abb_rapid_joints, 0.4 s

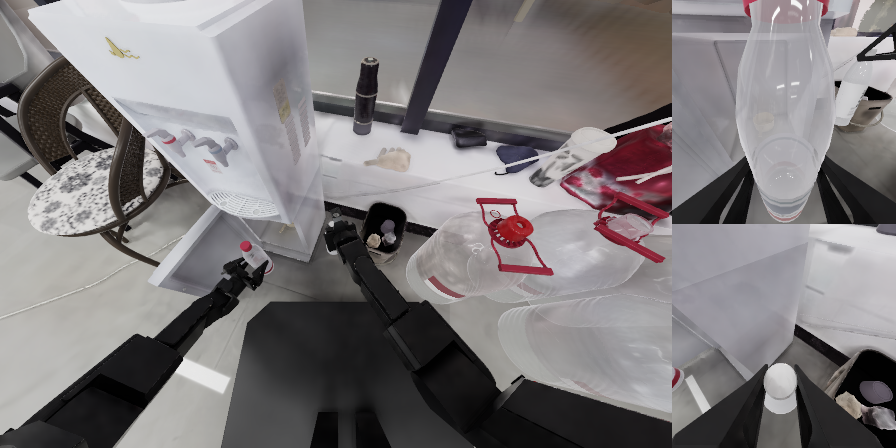R joints -3 -4 31 -77 1 -8 22, 538 39 338, 79 34 -51, 40 -92 1, 30. L joints -6 -31 -22 56 18 -20 39, 441 303 263, 88 -45 -18, -45 -89 1, 60. Torso joints 257. Base. Camera 218 24 905, 50 1 -87, 0 -100 0
T_ROB_R: MoveAbsJ [-3.2,-3.6,31.5,-76.9,0.6,-8.2,22.1], vmax, fine, tool0;
T_ROB_R: g_MoveTo 29.8;
T_ROB_L: MoveAbsJ [-6.1,-31.3,-22.0,55.6,17.7,-20.4,39.5], vmax, fine, tool0;
T_ROB_L: g_MoveTo 59.9;
Set_torso [256.8];
Set_base [0.0,0.0,0.0];

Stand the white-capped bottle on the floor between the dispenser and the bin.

T_ROB_R: MoveAbsJ [-3.4,-3.8,31.3,-76.0,0.4,-8.3,21.7], vmax, fine, tool0;
T_ROB_R: g_MoveTo 0.0;
T_ROB_L: MoveAbsJ [-5.4,-30.9,-22.4,53.9,17.3,-20.4,40.1], vmax, fine, tool0;
T_ROB_L: g_MoveTo 20.1;
Set_torso [262.8];
